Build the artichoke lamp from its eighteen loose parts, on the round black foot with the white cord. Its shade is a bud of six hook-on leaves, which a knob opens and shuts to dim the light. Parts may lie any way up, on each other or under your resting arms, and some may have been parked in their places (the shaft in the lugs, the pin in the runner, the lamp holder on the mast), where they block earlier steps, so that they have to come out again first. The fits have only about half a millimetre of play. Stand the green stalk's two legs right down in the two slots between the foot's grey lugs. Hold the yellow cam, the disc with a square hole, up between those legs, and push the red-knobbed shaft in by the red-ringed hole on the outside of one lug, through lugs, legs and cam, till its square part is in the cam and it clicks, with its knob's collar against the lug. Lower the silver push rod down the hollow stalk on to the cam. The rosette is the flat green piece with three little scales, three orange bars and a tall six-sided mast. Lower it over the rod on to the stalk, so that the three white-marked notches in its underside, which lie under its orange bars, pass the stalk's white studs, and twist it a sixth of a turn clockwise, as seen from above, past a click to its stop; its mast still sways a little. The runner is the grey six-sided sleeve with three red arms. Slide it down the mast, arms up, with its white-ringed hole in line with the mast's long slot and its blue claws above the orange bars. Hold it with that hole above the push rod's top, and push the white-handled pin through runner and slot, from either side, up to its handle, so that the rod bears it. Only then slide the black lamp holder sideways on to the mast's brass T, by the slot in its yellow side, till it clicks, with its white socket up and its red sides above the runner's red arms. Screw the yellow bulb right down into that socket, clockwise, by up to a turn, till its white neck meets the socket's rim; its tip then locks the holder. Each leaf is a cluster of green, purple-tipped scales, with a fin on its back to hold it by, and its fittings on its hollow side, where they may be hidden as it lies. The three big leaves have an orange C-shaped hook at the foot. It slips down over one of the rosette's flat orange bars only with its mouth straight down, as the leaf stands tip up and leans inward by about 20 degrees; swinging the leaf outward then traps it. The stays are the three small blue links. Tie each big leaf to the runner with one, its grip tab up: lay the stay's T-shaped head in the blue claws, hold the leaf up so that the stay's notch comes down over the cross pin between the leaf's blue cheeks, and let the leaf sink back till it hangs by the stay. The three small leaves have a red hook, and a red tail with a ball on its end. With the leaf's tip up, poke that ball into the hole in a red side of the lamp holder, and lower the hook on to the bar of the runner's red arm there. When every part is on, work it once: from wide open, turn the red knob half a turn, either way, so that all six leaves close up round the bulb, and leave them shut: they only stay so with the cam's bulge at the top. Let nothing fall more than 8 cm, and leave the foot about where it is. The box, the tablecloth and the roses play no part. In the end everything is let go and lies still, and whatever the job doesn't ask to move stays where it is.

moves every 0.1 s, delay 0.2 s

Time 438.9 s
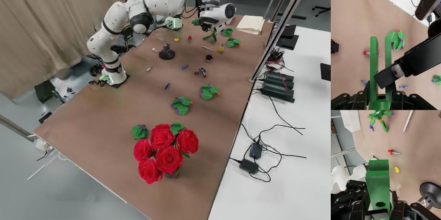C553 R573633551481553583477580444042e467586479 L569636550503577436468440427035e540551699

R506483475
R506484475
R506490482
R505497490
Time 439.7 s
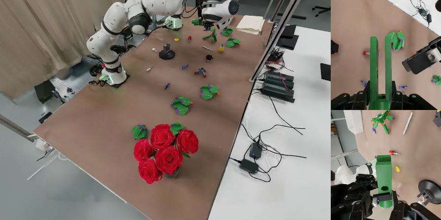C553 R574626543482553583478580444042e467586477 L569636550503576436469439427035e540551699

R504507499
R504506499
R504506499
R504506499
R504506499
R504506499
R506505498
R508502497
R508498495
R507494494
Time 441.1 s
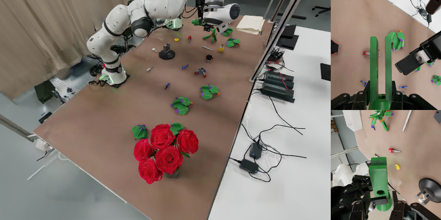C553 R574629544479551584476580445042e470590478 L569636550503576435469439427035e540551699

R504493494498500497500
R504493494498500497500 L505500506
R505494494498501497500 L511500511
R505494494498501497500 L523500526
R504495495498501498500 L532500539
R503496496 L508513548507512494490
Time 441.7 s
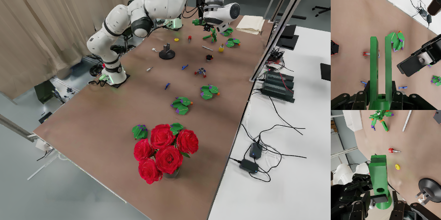C553 R574629544479551583476580445042e470590478 L572636551502576435469438427035e540551700

R503496496 L478525552513524488490
R499502500497498497500 L446535549517534485490
R495508504497495496500 L429540544518540483490
R486520513496489493500 L424545543520544480490
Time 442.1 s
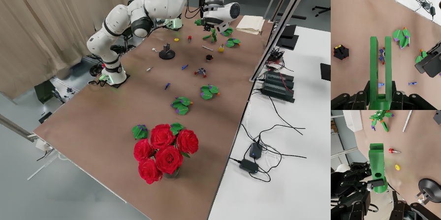C553 R574629543479552583477580445042e470590478 L572642560497581441451448430035e538550702

R479531520495483491500 L425547544520545479490
R467545526494476489500 L433548549521547478490
R458554530494470488500 L440548552521548477490
R449559528495466487500 L450546555521548477490
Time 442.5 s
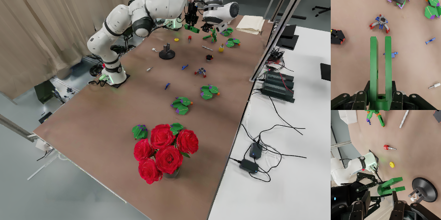C553 R568637549470557577489578438042e471591481 L547656570492592462415473454035e535550703

R445560525496463487500 L458545556521548476490
R440558518498460488500 L468541556521548476490
R437556512499458489500 L476538555521548476490
R435551505501457491500 L485533553521547475490
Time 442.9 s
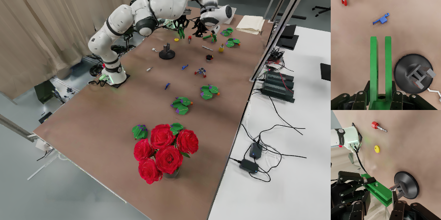C553 R549659560449565556526574437042e473593489 L531671587505599486400505505035e533550702

R435547500503456493500 L492529550521547474490
R438540494505457495500 L499522545521547472490
R441534490506459497500 L504517541521547471490
R448526487506463499500 L509509533520546470490
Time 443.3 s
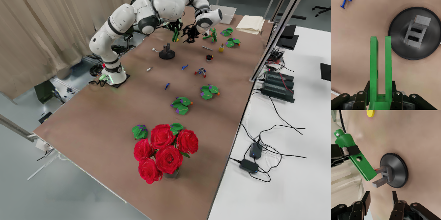C553 R532673561434568532552572453042e473594494 L527679598525597498416523548035e532551700

R453520485506466501500 L512504527519545469490
R462513485506472502500 L514496518518544467490
R468509486506476502500 L514490512517544466490
R477505488506481501500 L510483503516543464490
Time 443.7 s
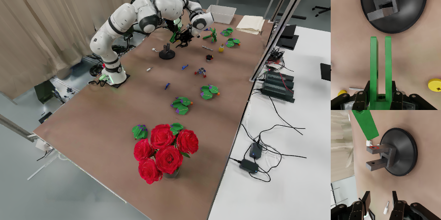C553 R516683558425566508563575479042e473594498 L529681605556582493464532588035e530552696

R482503489505485501500 L507477496515543463490
R489500491504490500500 L498469487512542461490
R493498493503494500500 L491464480510541460490
R496497495502496499500 L478460471507539460490
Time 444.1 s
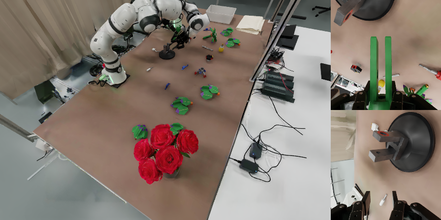C553 R511685556423564501563577490042e473594499 L529675602575559472517524596035e528553693

R497496495502497499500 L467459465505536462490
R498496496502497499500 L460465462503528469490
R498496496502497499500 L457471460502521476490
R498496496502497499500 L462483460502511485490
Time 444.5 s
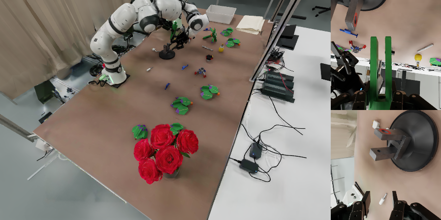C553 R511685556423564500563577490042e473594499 L520665592577535447554509584035e526555688

R498496496502497499500 L468492460502504491490
R498496496502497499500 L479505468502500495490
R498496496502497499500 L488514475501499496490
R498496496 L496517486501499496490
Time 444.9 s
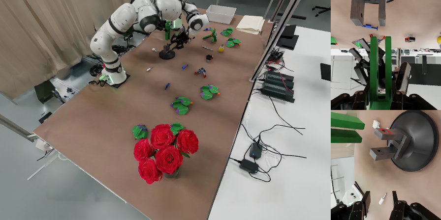C553 R511685556423564500564577491042e473594499 L507662582574528439563502578035e524560679

R498497496 L501515493501499496490
R498497496 L502505497500500497490
R498498496 L502496498498500497490
R498498497 L503489499497500497490
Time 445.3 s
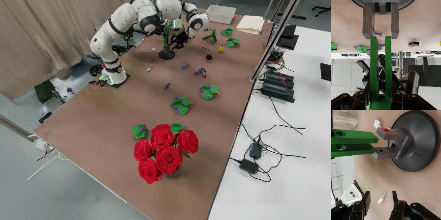C553 R511684556423564499564577493042e473593498 L506670578575529440563499578035e524566671

R498498497 L502487499497500497490
R499498498 L502487499497500498490
L503488499497500498490
L503488499497500498490
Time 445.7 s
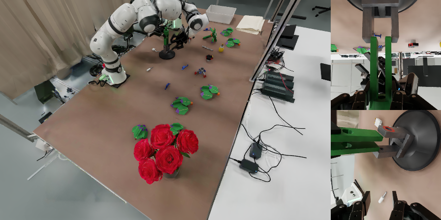C553 R510684555423564499564577494042e473593498 L506670578575529440562499578035e524567670

L503488499497500498490
L503488499497500498490
L503488499497500498490
R501501501 L502489500
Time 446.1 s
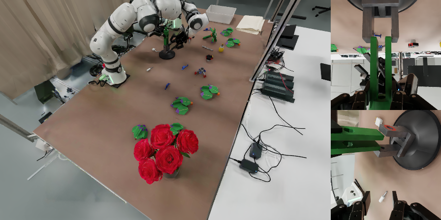C553 R510684555423564499564577494042e473592498 L506670578575528440562499578035e524567670

R501501501 L502492501
L501494502
L501495502
L501495502
